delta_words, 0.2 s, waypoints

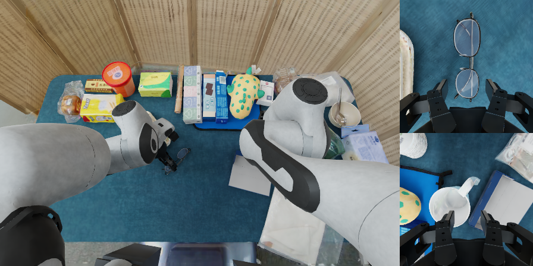R 214 695 255, -1 100 6, 17 6 -98, 40. L -121 812 192, 25 94 -24, 68 -34 -65, 56. Camera 845, 0 93 37, 100 0 0

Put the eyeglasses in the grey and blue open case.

R right 0 open 1 L right 1 down 4 away 1 close 1
